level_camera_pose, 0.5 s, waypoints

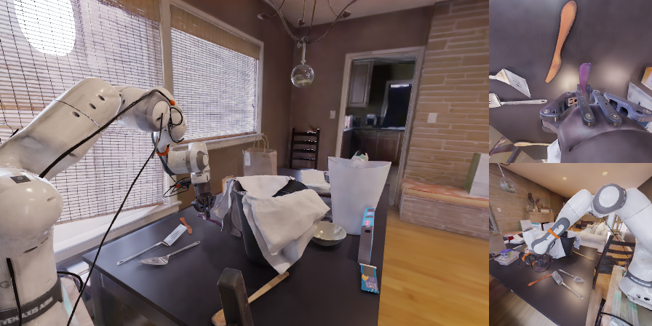R -170 486 1039, 12 99 -11, 64 1 77, 19. Camera 537, 0 21 98, 100 -2 0
R457621510512599489564501577019

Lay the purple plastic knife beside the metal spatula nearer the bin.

R445612498513599494541500591000
